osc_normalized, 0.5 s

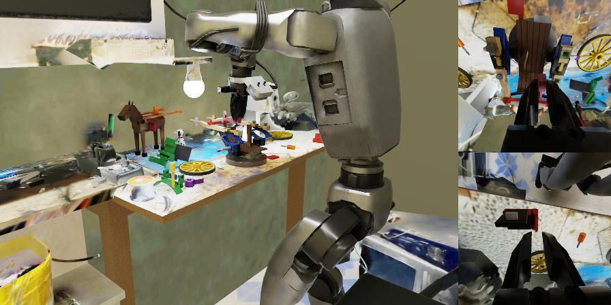R 168 -255 64, 0 4 -100, -19 98 4, 14. L 240 47 116, 13 -2 -99, 9 100 0, 10. Camera -363 749 302, 64 -71 -29, -74 -67 0

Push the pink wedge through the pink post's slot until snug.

[0.000, 0.000, 0.000, 0.000, 0.000, 0.000, 0.63, 0.015, -0.039, -0.004, -0.001, -0.001, -0.055, 1.00]
